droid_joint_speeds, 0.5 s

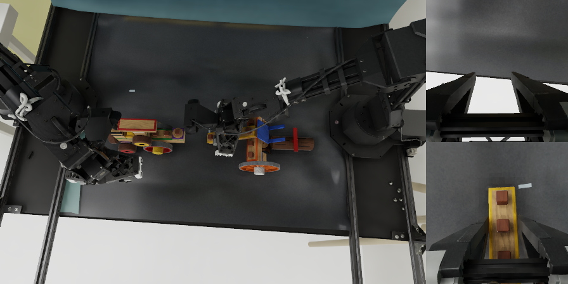R joints 10 18 14 -2 46 11, -72 -24 54, -1 21 -98, 100 2 -1, 31. L joints -42 -3 20 1 73 -140, -222 217 163, 0 -1 -100, 13 -99 1, 40. Camera -307 -14 811, 27 1 -96, 7 -100 1

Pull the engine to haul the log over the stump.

[0.08, -0.46, 0.59, -0.65, -0.80, 0.67, 1.00, 0.00, 0.00, 0.00, 0.00, 0.00, 0.00, 0.41]
